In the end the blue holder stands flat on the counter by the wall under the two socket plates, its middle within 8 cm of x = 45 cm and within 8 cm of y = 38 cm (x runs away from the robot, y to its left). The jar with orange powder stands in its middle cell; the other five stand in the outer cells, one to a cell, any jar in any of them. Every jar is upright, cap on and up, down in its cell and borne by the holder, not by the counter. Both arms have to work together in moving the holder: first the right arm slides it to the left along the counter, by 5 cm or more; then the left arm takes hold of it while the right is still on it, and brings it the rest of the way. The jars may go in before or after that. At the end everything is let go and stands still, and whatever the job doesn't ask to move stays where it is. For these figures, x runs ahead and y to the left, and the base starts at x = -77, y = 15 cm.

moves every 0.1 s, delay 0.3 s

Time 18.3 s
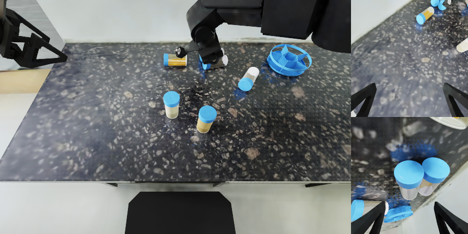C560 R537599372542584534478473594071e568520313 L428565336548575546570499428099e378558246

R491502498
R490502498
R491502498
R491502497
R491502497
R490502497
R490502497
R490503497
R490506497
R490509497499497500500
R490513496499497500500
R490514496
R491513496
R491510497
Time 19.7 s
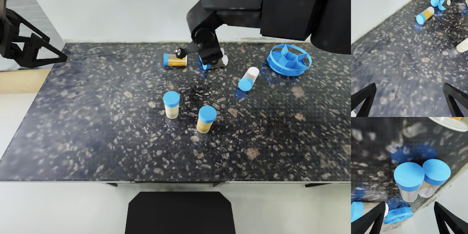C560 R537600372541584534477473594071e567521313 L428565336548575546570499428099e378558246

R491507498
R490506498
R490505498
R490504497
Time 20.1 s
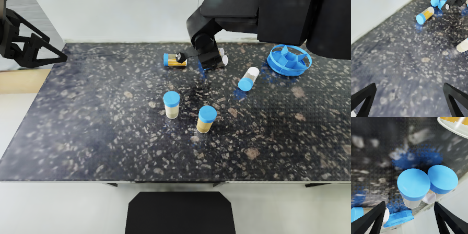C560 R537604372542584534477474594071e567523313 L428565336548575546570499428099e378558246

R491503497
R491503497
R491503497
R491503497
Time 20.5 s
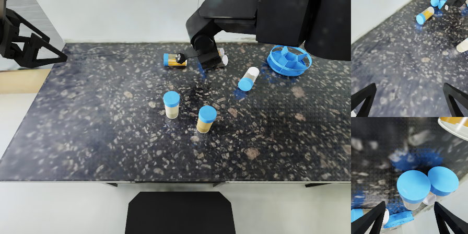C560 R537604372541584534477474594071e566523313 L428565336548575546570499428099e378558246

R491503497
R492502498
R495501499
hold
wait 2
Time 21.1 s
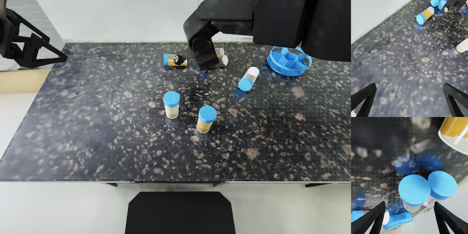C560 R535605371541585534476474593071e565524313 L428565336548575546570499428099e378558246

R501504500
R502507500
R503509500
R502508500
R500505500
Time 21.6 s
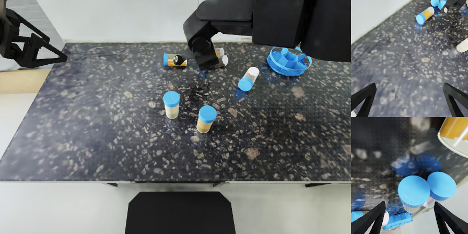C560 R535606371541584534475474593071e565524313 L428565336548575546570499428099e378558246

R499503500
R500501497
R502500494
R504500489
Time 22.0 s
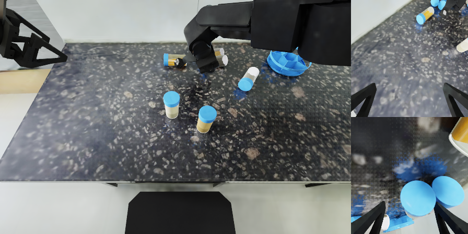C560 R535609371541585534476474593071e564526313 L428565336548575546570499428099e378558246

R506499485
R510498484
R511497483
R510498482
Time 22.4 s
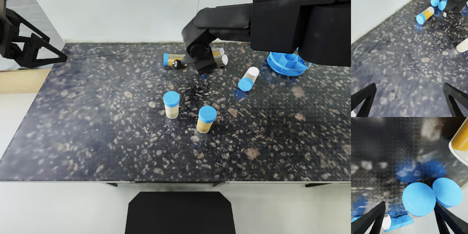C560 R534608369542583536475472593072e566526313 L428565336548575546570499428099e378558246

R510498481e517491498
R509499481e514489498
R511500482
R509501483
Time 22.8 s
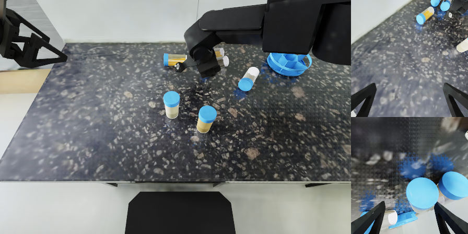C560 R536606363541584535477472593072e572524312 L428565336548575546570499428099e378558246

R509501484
R508498488
R506494491e504486499
R506489496e502482500
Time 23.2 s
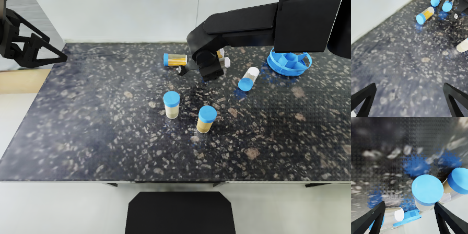C560 R538606359542583536476472593072e575522312 L428565336548575546570499428099e378558246

R506487498
R500482505
R498477512
R495478520
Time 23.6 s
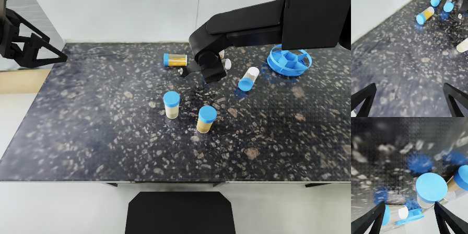C560 R538605356541585534476474594072e575518311 L428565336548575546570499428099e378558246

R490482525
R489491520
R493497516502502501500
R498501509
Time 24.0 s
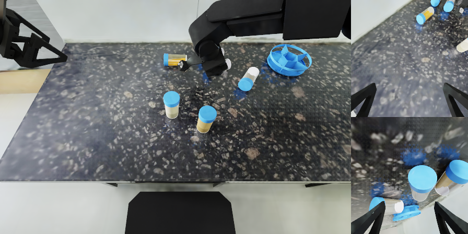C560 R537599361542584533474476594072e573515312 L428565336548575546570499428099e378558246

R500503505
R499505501
R498506499
R498503500
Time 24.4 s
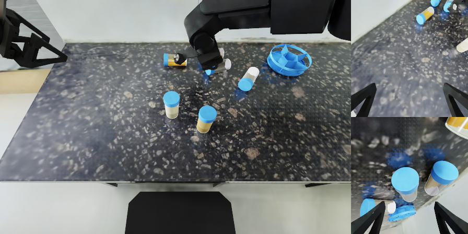C560 R536599365542584535476473593072e568516312 L428565336548575546570499428099e378558246

hold
hold
hold
hold
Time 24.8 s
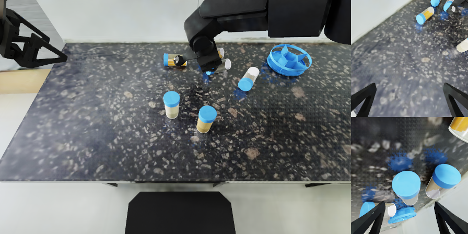C560 R535601365542584534476474593072e568517313 L428565336548575546570499428099e378558246

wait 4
R501501498500496500487
R502503497500493500487
R505506495499493500493
R508509496499494500500
R512509498
R513510499
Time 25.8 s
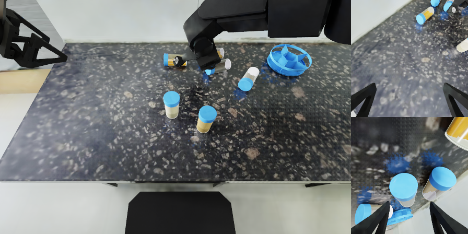C560 R533601366538584539469472591058e568517313 L428565336548575546570499428099e378558246

R510508499e508511499
R509507499e508511499
R507504500499503501500
R509499502
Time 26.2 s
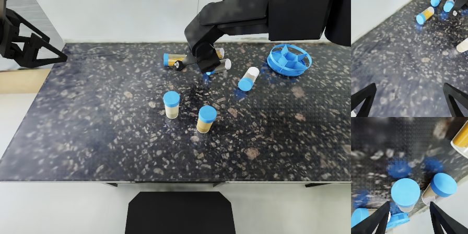C560 R534604365537584540464473589058e569518312 L428565336548575546570499428099e378558246

R508497503
R507497502
R507498502
R507498502
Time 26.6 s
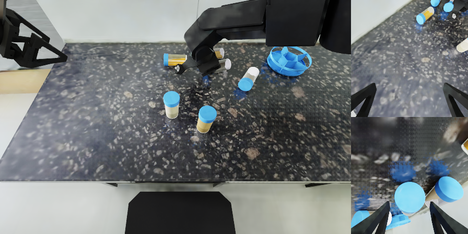C560 R534606365537584539465474590058e569520312 L428565336548575546570499428099e378558246

R507498502
R507497501
R507498501
R506498501
R505498501
R505498501
R505498501
R505498501
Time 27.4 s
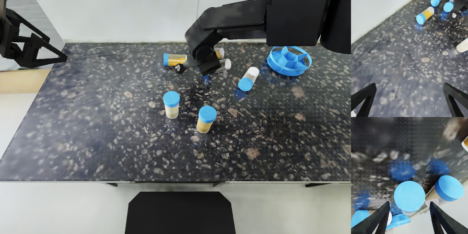C560 R535606365538584539466474590058e570520312 L428565336548575546570499428099e378558246

R505498501
R505499501
R503499500
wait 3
R501503501
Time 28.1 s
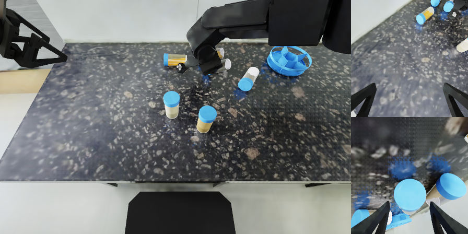C560 R536606365538584539467474590058e570521312 L428565336548575546570499428099e378558246

R502506502
R502509503
R502513503
R500514502
R499511502
R496508501
R494507500
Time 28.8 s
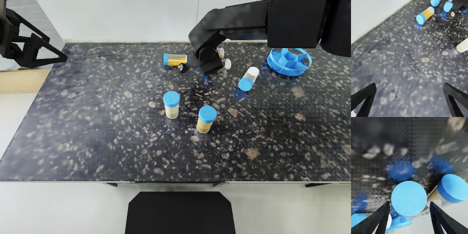C560 R538609367537585538468473591058e570522312 L428565336548575546570499428099e378558246

R492506498
R493505498e496506500
R494504498e497506500
R492505497
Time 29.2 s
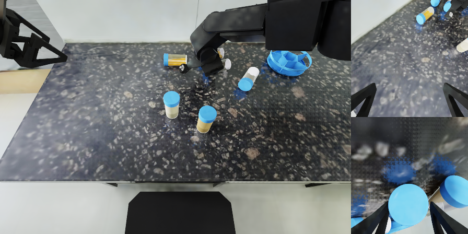C560 R538610368537585538469473591058e570524312 L428565336548575546570499428099e378558246

R493501499
R493500500
R494501499
R494501499
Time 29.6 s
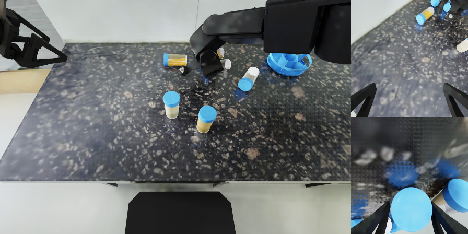C560 R539611367538584538468474591058e570525312 L428565336548575546570499428099e378558246

R494501499
R494501499
R494501499
R494501499
R496501499
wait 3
R500500500500500500460
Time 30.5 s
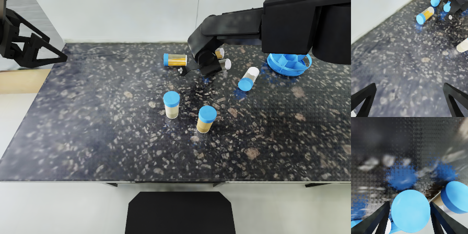C560 R537611367538584538467474591058e569525312 L428565336548575546570499428099e378558246

R499500500500500500460
R500500500500500500460
R500500500500500500460
R500500500500500500460
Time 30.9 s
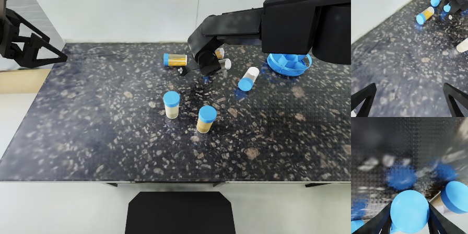C560 R537611367538584538467474591047e569525312 L428565336548575546570499428099e378558246

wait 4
R500496500
R500492500
R502480501500501502490
R505470501501502503490
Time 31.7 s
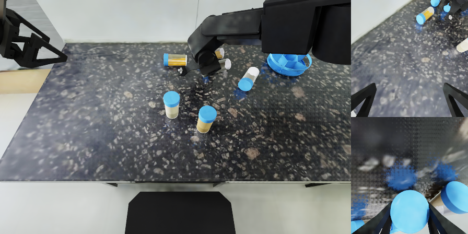C560 R537611367538584538467474591047e569524312 L428565336548575546570499428099e378558246

R524465507506509511490
R545469512510516519490
R562477509510520522490
R561479506510520522490
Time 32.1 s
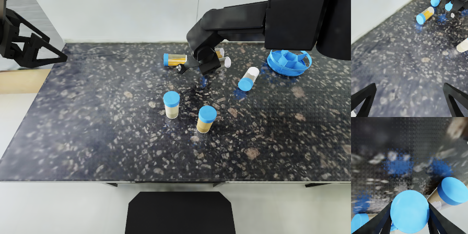C560 R536604367534585540473469591047e577522310 L427565336548575546570499428099e378558246

R552479505510519523490
R551479505511519524490e562511464
R554483503510519524490e557515461
R557484503510520524490
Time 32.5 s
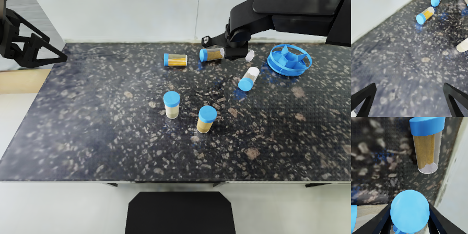C560 R559594373518586547512451586047e602520301 L428565336548575546570499428099e378558246

R557480505511521523490
R555477506511520523490
R555480505510520523490
R559480506511521523490
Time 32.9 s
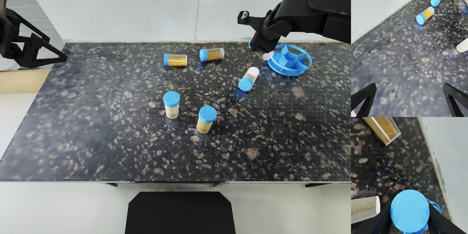C560 R579587376503581558553449568047e621524288 L428565336548575546570499428099e378558246

R560480506511521523490e524511468
R565481507511523522490e520511470
R565481507511523523490
R565479507510522521490
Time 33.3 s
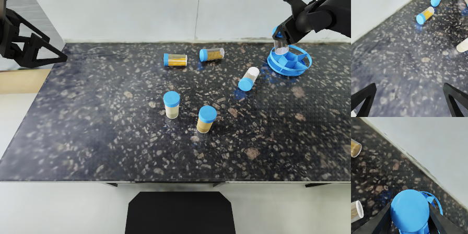C560 R597579379492570571583465544047e631527276 L428565336548575546570499428099e378558246

R559482505509520518490
R551487504508517514490
R534501500504510509490
R523510499502506504490
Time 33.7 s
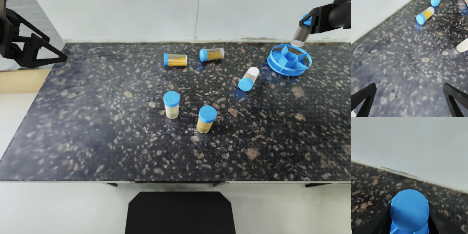C560 R617572383493556583599491514047e635531269 L428565336548575546570499428099e378558246

R515513498501504502490
R509511498e500509497
R506506498
R502504500
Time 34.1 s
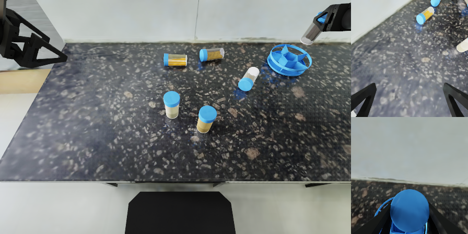C560 R625575383497552585600499504047e636533267 L428565336548575546570499428099e378558246

R498502501
R499499502
hold
hold
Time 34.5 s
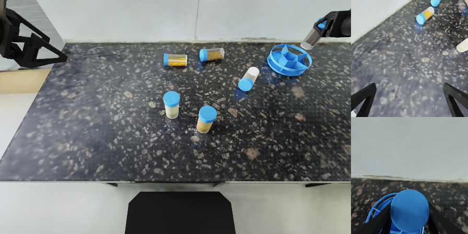C560 R627577383498552585600499503047e636535266 L428565336548575546570499428099e378558246

R500498501
R500498501
R500498501
R500498501
R499498501
R499498501
R500498501
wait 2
R499498500
hold
R499499503
R498499506
R497502512
R497504516
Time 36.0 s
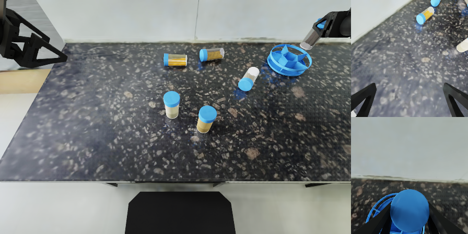C560 R627578383497552586600500503046e635536267 L428565336548575546570499428099e378558246

R499506515
R501509511
R504513504
R504513501
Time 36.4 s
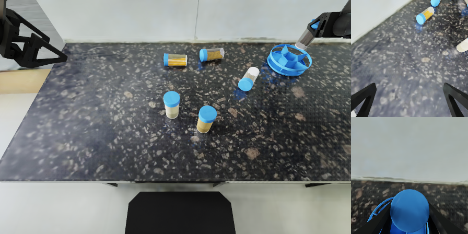C560 R625580388496551586600501504046e633537271 L428565336548575546570499428099e378558246

R502512498
R500510498
R499509498
R499511498
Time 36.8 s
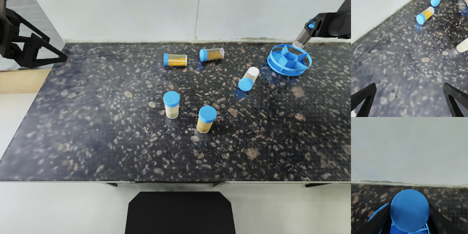C560 R626582390497550586600501503046e631538273 L428565336548575546570499428099e378558246

R500509498
R500508498
R500506498
R499506498
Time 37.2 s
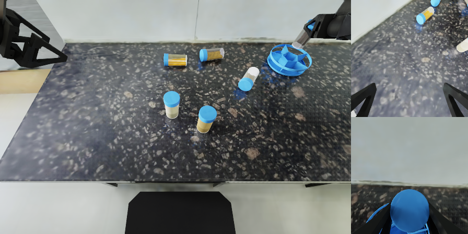C560 R626583390497550587600501503046e630539274 L428565336548575546570499428099e378558246

R499506498
R499506498
R499506498
R499504498
R500502499
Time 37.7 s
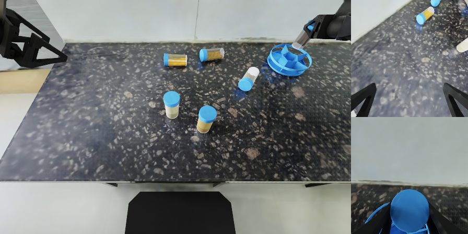C560 R626583390497550586600501503046e630539274 L428565336548575546570499428099e378558246

hold
hold
hold
R500502499
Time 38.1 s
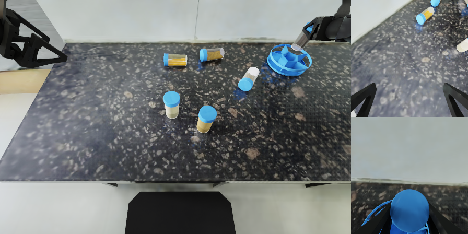C560 R626584390497551586600500503046e630539274 L428565336548575546570499428099e378558246

R500503499
R500504499
R500505499
R500505499
R500505500
R500504500
R500504500
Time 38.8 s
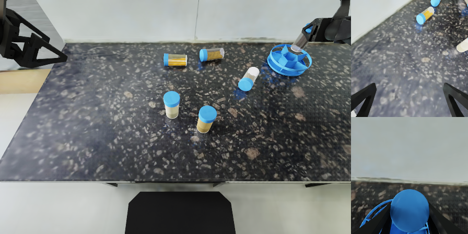C560 R626586389497551586600500503046e630540274 L428565336548575546570499428099e378558246

R501507499
R501509499
R500513499
R500514500
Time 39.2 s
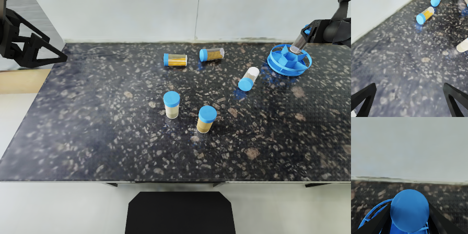C560 R626587390497551586600500503046e630540274 L428565336548575546570499428099e378558246

R499514500
R501514499
R501510499
R502508499
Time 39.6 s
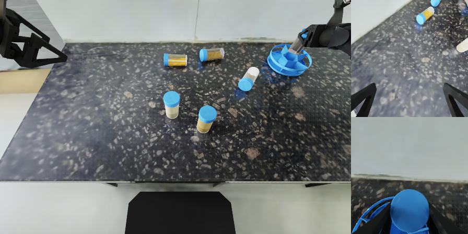C560 R625592390497551586600500503046e629542275 L428565336548575546570499428099e378558246

R501504500
R501502500
hold
hold
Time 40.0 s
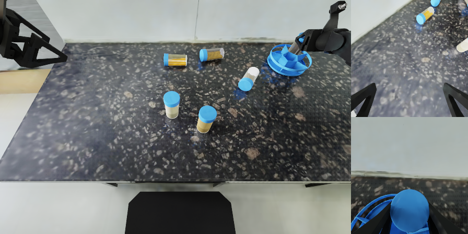C560 R626595389497551586600500503046e628543275 L428565336548575546570499428099e378558246

hold
R500500500500499499514
R500500500500499499511
R501499500500500500510
hold
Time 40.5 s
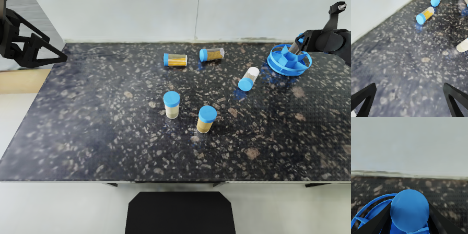C560 R625595389497551586600500504047e628543276 L428565336548575546570499428099e378558246

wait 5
R501495497
R501490495
R499478489
R501467483500499499500
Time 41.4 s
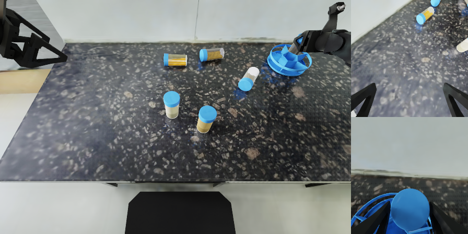C560 R626595389497551586600499504056e629543275 L428565336548575546570499428099e378558246

R483473484496491490500
R461482491494485483500
R442490497492480480500
R436495498491479480500
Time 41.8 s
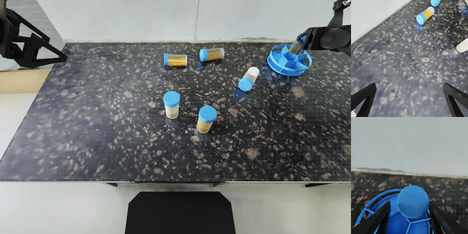C560 R624590383498557582599493507056e631539272 L428565336548575546570499428099e378558246

R434499500491479481500e485497522
R433501499491478480500e481498525
R436500500491480481500
R439496500491480480500
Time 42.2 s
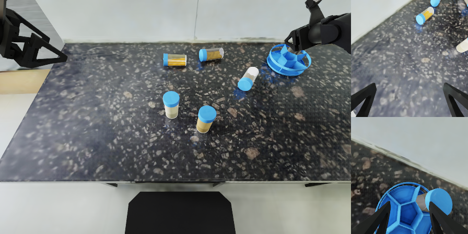C560 R604590382498570572587466536056e629535277 L428565336548575546570499428099e378558246

R439497500491480480500
R439500499491480480500
R440501499490480479500
R443500500490481479500
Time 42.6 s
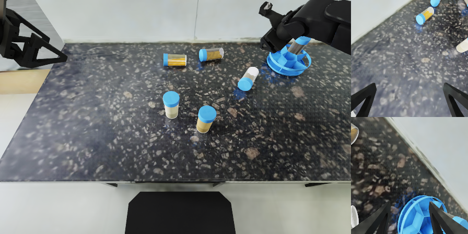C560 R581591381502581559560452564056e618532288 L428565336548575546570499428099e378558246

R447499503491482479500e450493531
R449500503492482479500e445494528
R447502502491484481500
R450499503492483479500
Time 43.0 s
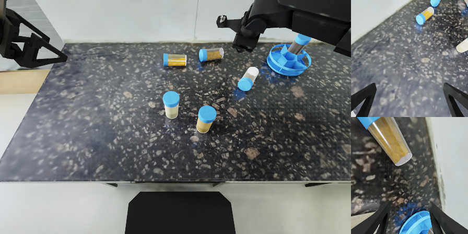C560 R558593379514587547521451585056e600528301 L428565336548575546570499428099e378558246

R461498505494487484500
R473500505496492487500
R491505507498497492500
R497507508499499495500
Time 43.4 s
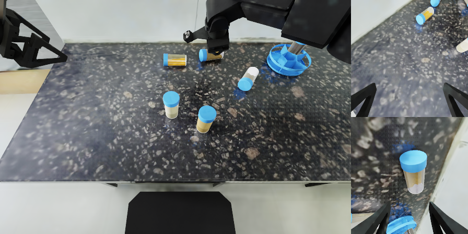C560 R535595378525588540486462592056e578525310 L427565336548575546570499428099e378558246

R502507506
R502508505
R501507503
R501505503
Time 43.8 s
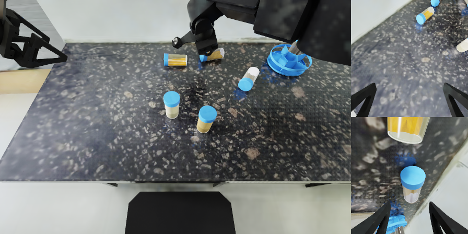C560 R533597380531587539480466592056e567524313 L428565336548575546570499428099e378558246

R499504501
R499503499
R499503498e503505499
R499503498
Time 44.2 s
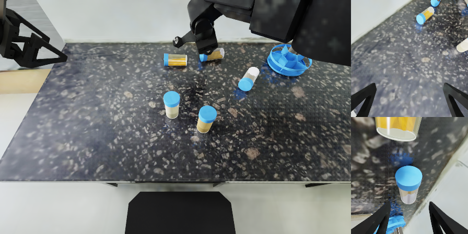C560 R533598382532586539481465592056e565525313 L428565336548575546570499428099e378558246

R496504497
R498501499
R498500500
hold
